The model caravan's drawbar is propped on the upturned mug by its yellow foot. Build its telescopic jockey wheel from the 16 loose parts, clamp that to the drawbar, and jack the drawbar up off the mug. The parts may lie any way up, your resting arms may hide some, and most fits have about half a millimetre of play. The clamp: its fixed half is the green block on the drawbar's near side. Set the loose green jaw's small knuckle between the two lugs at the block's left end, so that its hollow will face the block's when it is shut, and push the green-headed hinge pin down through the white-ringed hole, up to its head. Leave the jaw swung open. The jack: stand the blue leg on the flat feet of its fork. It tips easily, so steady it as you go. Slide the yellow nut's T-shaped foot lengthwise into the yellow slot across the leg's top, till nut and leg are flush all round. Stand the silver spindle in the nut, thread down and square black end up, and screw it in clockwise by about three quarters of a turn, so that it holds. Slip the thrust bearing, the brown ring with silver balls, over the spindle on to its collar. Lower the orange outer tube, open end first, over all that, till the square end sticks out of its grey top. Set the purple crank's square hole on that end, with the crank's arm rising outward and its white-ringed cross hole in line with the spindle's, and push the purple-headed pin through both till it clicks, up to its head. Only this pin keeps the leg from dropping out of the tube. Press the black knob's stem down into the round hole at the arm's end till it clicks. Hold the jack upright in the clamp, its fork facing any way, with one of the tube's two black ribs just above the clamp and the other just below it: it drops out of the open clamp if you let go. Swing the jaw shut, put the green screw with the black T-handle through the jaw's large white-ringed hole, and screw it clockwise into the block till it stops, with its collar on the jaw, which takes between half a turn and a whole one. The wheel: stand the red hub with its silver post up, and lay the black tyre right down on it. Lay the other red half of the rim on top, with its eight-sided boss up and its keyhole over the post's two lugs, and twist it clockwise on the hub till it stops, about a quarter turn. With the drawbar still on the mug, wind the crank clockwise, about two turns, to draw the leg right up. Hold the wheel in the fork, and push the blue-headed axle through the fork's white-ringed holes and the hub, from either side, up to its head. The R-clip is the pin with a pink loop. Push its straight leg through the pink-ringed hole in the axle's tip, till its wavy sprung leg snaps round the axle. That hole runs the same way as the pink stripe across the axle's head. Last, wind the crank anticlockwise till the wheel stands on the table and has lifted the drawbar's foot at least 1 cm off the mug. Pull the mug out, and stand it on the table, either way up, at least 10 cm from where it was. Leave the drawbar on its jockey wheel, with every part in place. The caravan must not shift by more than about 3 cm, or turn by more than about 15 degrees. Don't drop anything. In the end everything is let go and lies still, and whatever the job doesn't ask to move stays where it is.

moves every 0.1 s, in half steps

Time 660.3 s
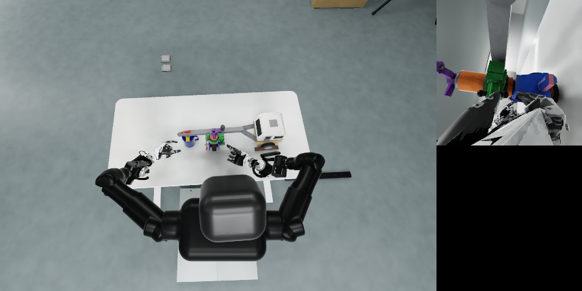C570 R515770352425496566509598515024e591694306 L446780356594515530467549581074e399699290

R519454529528480489505 L482498510520504513500e490516486
R517454530529480488505 L484498511521506511500e487520482
R516456527527482487500 L476500511521504511500
R514454526529482488500e515474488 L477500509520504513500
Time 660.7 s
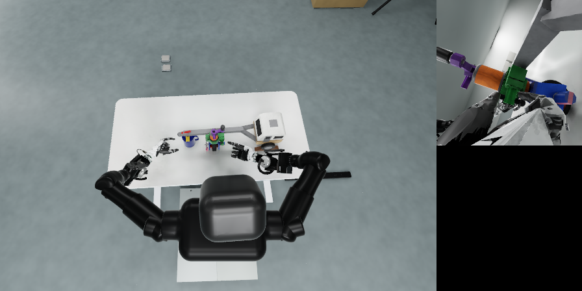C570 R516762354414492551512593535025e592688305 L442779358594518528467532589074e398702288

R513454527529482488500e513478487 L481496511520504513500
R516458527529482488500 L482496513521506511500e492520486
R513456525530482486500 L484496511521506511500e490524482
R510456525529482488500 L476500508520502513500
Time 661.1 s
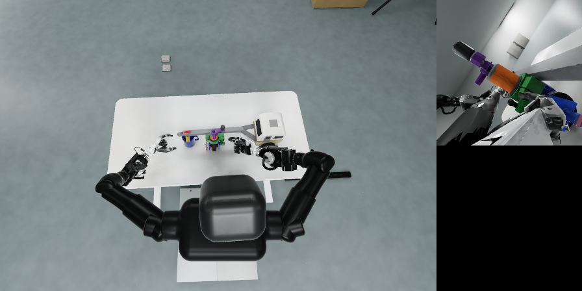C570 R516755355407492536512585552025e593684304 L440777361594521527469516594074e397705286

R508456524529482488500 L477500507522502514500
R510458525530484486500 L482494510523504512500
R507458523532482487505 L492498505512504508500e494518484
R507458523531482489505 Le491516480
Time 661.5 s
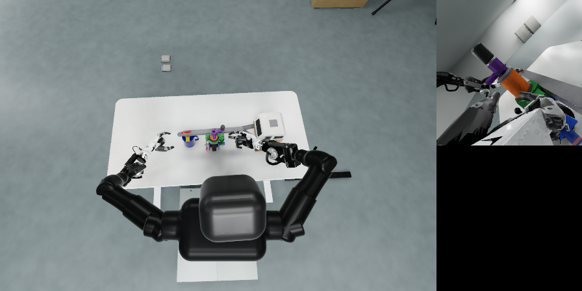C570 R516749356402495518509572569026e592680303 L437775363593525528471500596074e396707284

R507458523529482488500 L495508497
R507458523529482488500 L496508495
R505456522532484487500
R504458519532484487500 Le494512484
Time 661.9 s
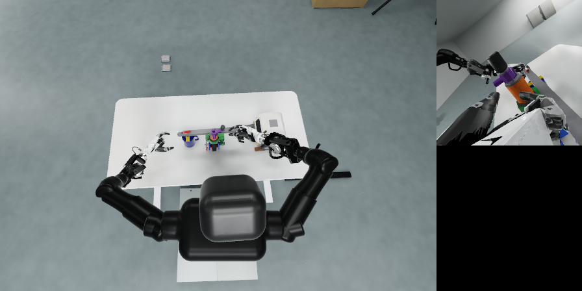C570 R516742358400504500503554584027e591675302 L437776362593526528471500596075e395708283

R502456520532482487500 Le493514481
R502456520530482486500 L495506497
R498456518530482486500 L497506498
R498456515529482488500
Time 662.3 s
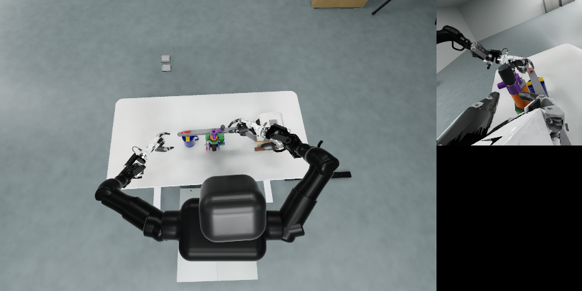C570 R516736359402517487494536593027e589671301 L436776362592526528471500596075e394710280

R496456514529482488500e497484493
R494456513530482486500 Le495512485
R492458512530482486500 Le495514482
R488458511530480486500 L494508494
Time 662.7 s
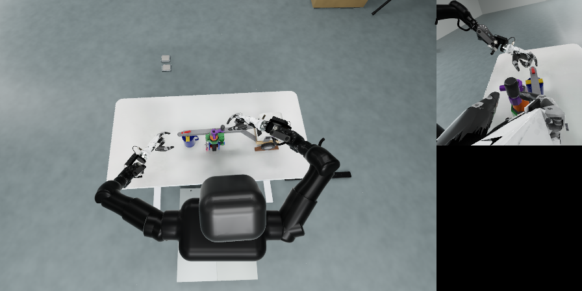C570 R514730359408531477483519597027e588668300 L437776363593525528471500596075e394711279

R484460506527480487500 L496508495
R482464505526480486500
R490474505517488492500
R490478505516490494500
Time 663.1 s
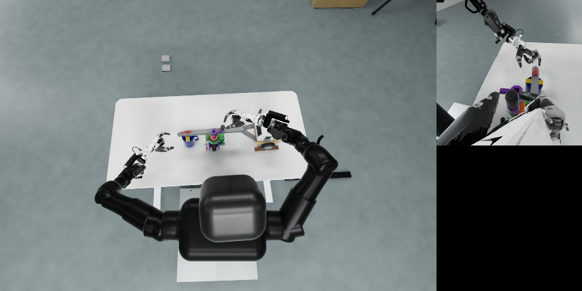C570 R511726359415543471472508596027e584664300 L436776362592526528471500596075e394712278

R489482502520486491500 Le497512486
R488478504519488493500 Le496514483
R494490506511496498500 L496506495
R498500506 L498506496
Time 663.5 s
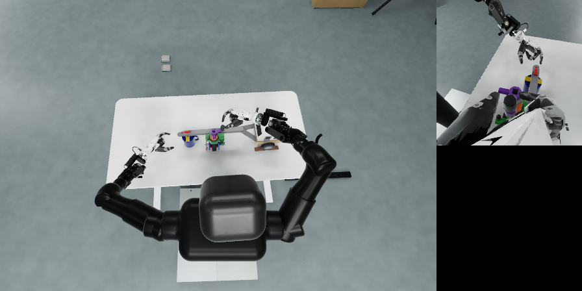C570 R510724359419550470466501594027e583663300 L436776362592526528471500596075e393713277

R500506504e508512505
R500508504e510514506
R506510506
R506504506
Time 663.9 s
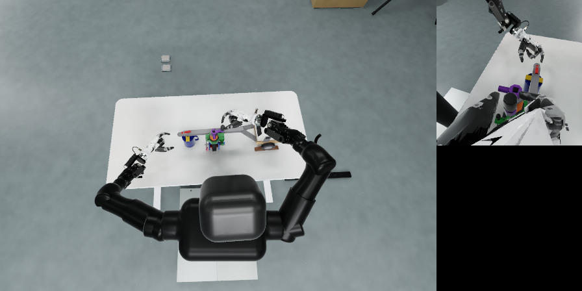C570 R509727359419551470466501594027e583665300 L436776362592526528471501596075e393713276

R504496505 Le498510489
R503494507 Le498510489
R503492507 L498504496
R503492507 L499502497
